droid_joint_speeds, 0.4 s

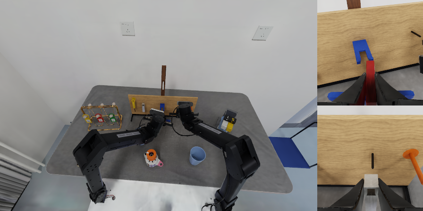R joints 30 101 68 1 23 15, 477 -114 165, 85 4 -52, 4 -100 -1, 16. L joints -43 101 61 16 -30 -11, 419 17 175, 91 -19 -38, -21 -98 -1, 11. Camera -101 2 845, 67 4 -75, 7 -100 1

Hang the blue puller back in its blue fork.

[0.00, 0.00, 0.00, 0.00, 0.00, 0.00, 1.00, 0.04, 0.08, 0.06, 0.03, 0.04, 0.03, 1.00]
